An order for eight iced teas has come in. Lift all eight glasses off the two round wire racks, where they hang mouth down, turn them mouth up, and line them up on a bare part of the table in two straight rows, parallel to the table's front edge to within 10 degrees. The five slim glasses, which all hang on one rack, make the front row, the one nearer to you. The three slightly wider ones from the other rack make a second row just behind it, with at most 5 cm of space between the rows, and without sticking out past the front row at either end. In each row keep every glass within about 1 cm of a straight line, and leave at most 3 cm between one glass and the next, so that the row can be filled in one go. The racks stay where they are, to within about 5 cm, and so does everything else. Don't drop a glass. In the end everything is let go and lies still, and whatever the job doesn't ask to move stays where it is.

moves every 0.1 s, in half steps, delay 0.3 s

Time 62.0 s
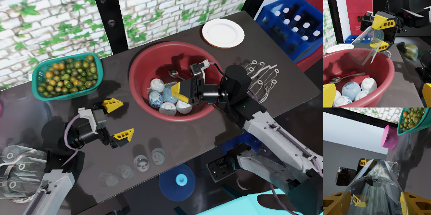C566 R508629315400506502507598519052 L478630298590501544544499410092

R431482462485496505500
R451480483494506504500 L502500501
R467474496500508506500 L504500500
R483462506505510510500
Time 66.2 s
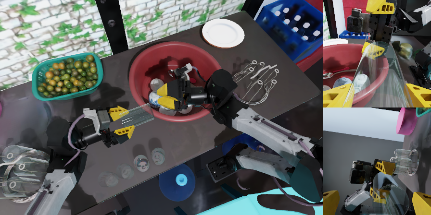C566 R504626315400499498499597523078 L482634296591507541542487410052

R570454547628520492508 L591510520488488564500
R571456543629522488500 L589520524492492576500
R570460536624522484500 L583538517496502588500
R567462531621522481500 L581548512499512596500
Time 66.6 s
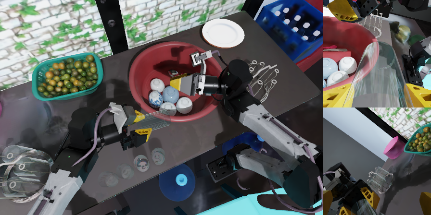C566 R515619326401497512506569572093 L498636293585537537547476415052

R558466523605518479500 L571548504508524602500
R548474514590514479500 L566550500513534604500
R532482506564508484500 L550544504517538588500
R522488500546504488500 L539542511518536574500
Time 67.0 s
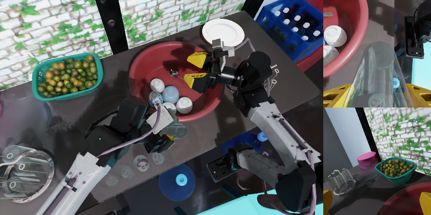C566 R526613334403495524523518596093 L514644287557580519547488412052

R510494497526502493500 L512552520512524552500
R506496496515500495500 L498566521506514539500
R504498495508500497500 L485588518497506531500
R504498495505500498500 L480604514489502528500
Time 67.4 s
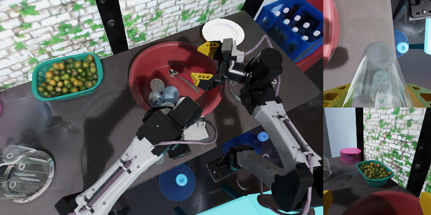C566 R530611336404494527527491596093 L522651282521597512527506404052

R501498496 L479620505483502528500
R503496497 L478630502478500528500
R500502500 L479608505482500525500
R496508505498498499500 L483582506486498518500
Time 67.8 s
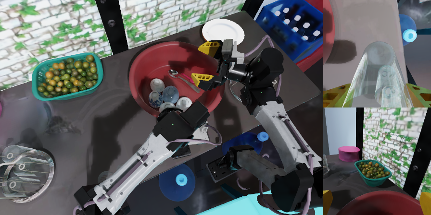C566 R531611336404495527527488596093 L520663283510599508523505403052

R496508505 L486552508491498512500
R496508505 L489536506495498507500
R496508505 L491530507495498507500
R496508505 L489530506495498507500
